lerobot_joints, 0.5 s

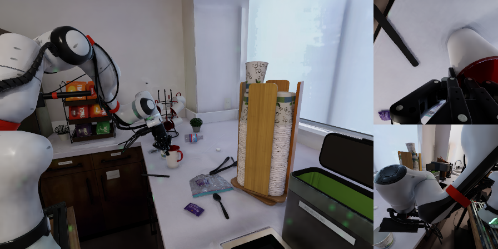R joints 48 29 -20 -111 -19 139 117, 577 252 95, 20 -29 -94, 94 33 10, 8. Camera 143 -574 512, 54 79 -27, 82 -58 -4
{"j1.pos": 47.8, "j2.pos": 28.7, "j3.pos": -19.7, "j4.pos": -111.5, "j5.pos": -19.3, "j6.pos": 139.2, "j7.pos": 116.5, "grip.pos": 9}

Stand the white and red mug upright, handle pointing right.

{"j1.pos": 47.7, "j2.pos": 29.3, "j3.pos": -19.7, "j4.pos": -110.7, "j5.pos": -19.0, "j6.pos": 139.0, "j7.pos": 116.4, "grip.pos": 0}
